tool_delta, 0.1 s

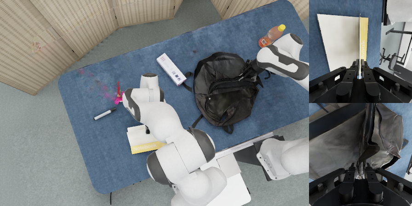R 464 1245 342, -40 88 -27, 4 -27 -96, 12. L -35 1304 66, -4 67 -74, 13 -73 -67, 5. Camera 1383, 0 99 16, 100 0 0

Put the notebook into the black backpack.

R506500500498503502488 L493552457500500501495
